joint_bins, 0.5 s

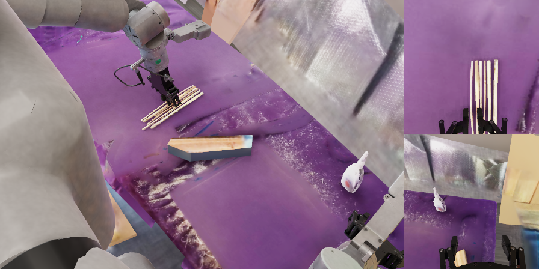R joints -13 7 -2 -106 5 38 7, 457 -223 211, 80 12 -59, 14 -99 -2, 70. L joints -35 40 59 -50 -85 48 18, 437 372 18, 15 2 -99, 11 -99 0, 13. Camera 10 -340 940, 37 49 -79, 80 -60 0

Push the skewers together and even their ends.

128 128 128 128 128 128 128 255 128 131 123 115 120 133 141 126
